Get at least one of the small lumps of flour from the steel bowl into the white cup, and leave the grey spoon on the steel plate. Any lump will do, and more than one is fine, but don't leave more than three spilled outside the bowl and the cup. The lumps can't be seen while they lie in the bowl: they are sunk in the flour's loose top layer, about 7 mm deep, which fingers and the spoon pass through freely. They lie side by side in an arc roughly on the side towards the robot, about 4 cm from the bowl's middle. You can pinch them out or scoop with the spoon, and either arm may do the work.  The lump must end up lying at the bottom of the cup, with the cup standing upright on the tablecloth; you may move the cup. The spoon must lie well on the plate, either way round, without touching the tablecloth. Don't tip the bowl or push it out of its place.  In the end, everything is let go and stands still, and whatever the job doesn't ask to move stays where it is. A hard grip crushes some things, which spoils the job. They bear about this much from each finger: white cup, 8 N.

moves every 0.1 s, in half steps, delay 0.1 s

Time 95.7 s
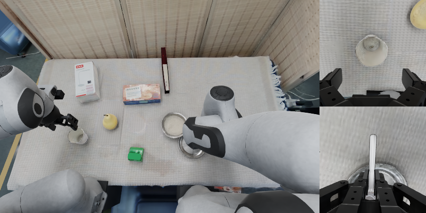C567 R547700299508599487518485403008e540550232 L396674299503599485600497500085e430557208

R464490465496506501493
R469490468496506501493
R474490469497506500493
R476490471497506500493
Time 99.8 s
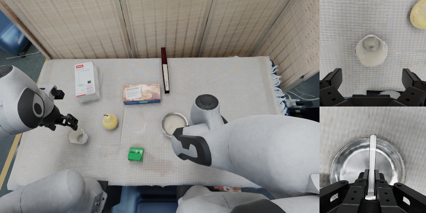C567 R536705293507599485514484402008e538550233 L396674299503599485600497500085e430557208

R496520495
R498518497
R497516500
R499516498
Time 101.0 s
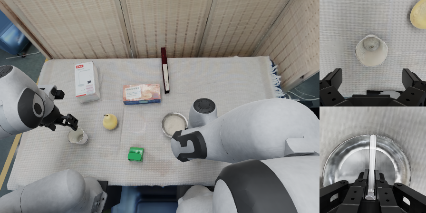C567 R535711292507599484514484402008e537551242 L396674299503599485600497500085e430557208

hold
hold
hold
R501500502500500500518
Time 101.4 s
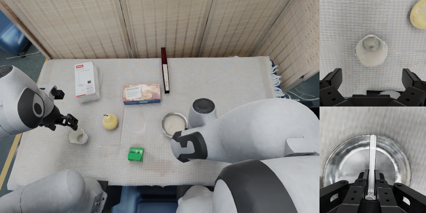C567 R535711292507599485514484402008e537551242 L396674299503599485600497500085e430557208

R502500499500500500518
R502500499500500500517
R502500499500500500508
hold
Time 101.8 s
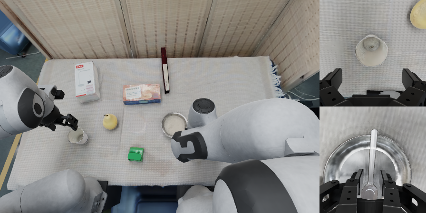C567 R535710292507599485514484402025e537551242 L396674299503599485600497500085e430557208

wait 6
R500484503
R498470504
R495442506
R489416506
R475382504500500500540
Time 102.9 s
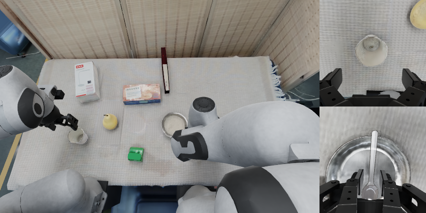C567 R536707293508598484513483402025e537551236 L396674299503599485600497500085e430557208

R460358500501498502540
R461386494502496503540
R467420490504496505540
R478458484501498504539
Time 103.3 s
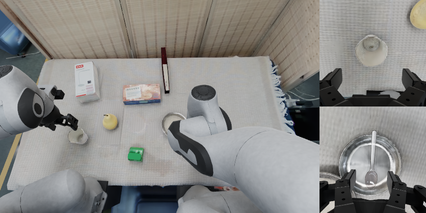C567 R534693295509598485513484402051e539550221 L396674299503599485600497500085e430557208

R483484480498498504530
R484496479495498504520
R483498480495498504511
R485496484
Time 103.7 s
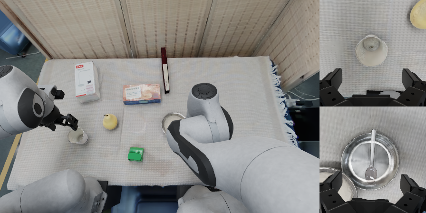C567 R533690294509598485513484402084e540551214 L396674299503599485600497500085e430557208

R490494490
R495494496
R500496500
hold
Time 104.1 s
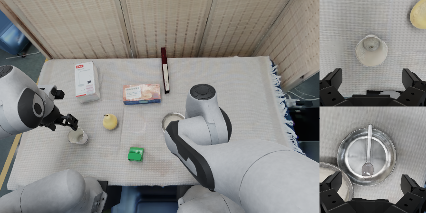C567 R531689293508598484514483402085e540551213 L396674299503599485600497500085e430557208

hold
hold
hold
hold
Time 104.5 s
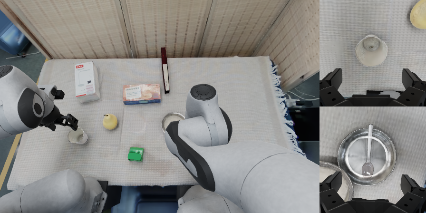C567 R531689293508598485514484402085e540551212 L396674299503599485600497500085e430557208

hold
hold
hold
hold
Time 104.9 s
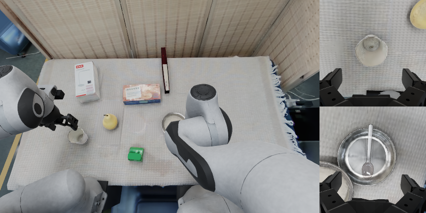C567 R531689293508598485514484402085e540551212 L396674299503599485600497500085e430557208

hold
hold
hold
hold
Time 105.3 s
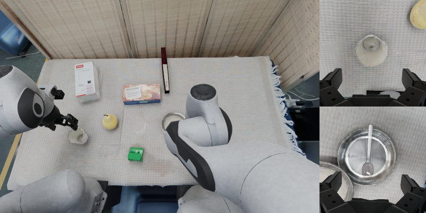C567 R531689293508598485514484402085e540551212 L396674299503599485600497500085e430557208

hold
hold
hold
hold
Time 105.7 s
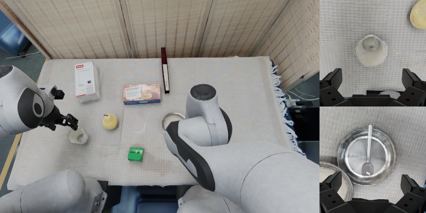C567 R531689293508598484514483402085e540551212 L396674299503599485600497500085e430557208

done
